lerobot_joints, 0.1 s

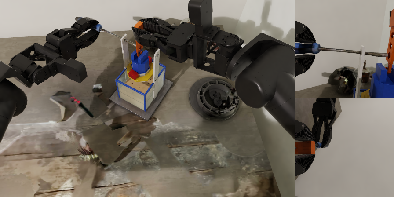R joints -66 -20 57 -82 -57 26 14, 620 152 325, 44 87 -21, 89 -45 0, 26. L joints -32 45 -16 -76 -35 -23 -19, 683 310 250, 88 -43 -18, -20 -1 -98, 23. Camera 150 59 777, 50 8 -86, 15 -99 0
{"right_j1.pos": -66.1, "right_j2.pos": -20.2, "right_j3.pos": 57.5, "right_j4.pos": -82.3, "right_j5.pos": -56.6, "right_j6.pos": 26.4, "right_j7.pos": 13.8, "right_grip.pos": 25, "left_j1.pos": -31.9, "left_j2.pos": 45.0, "left_j3.pos": -16.3, "left_j4.pos": -76.2, "left_j5.pos": -35.0, "left_j6.pos": -23.0, "left_j7.pos": -18.9, "left_grip.pos": 22}

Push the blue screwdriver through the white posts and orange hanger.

{"right_j1.pos": -66.1, "right_j2.pos": -20.2, "right_j3.pos": 57.5, "right_j4.pos": -82.3, "right_j5.pos": -56.6, "right_j6.pos": 26.4, "right_j7.pos": 13.8, "right_grip.pos": 0, "left_j1.pos": -31.0, "left_j2.pos": 44.9, "left_j3.pos": -16.1, "left_j4.pos": -77.7, "left_j5.pos": -35.1, "left_j6.pos": -22.0, "left_j7.pos": -19.1, "left_grip.pos": 0}
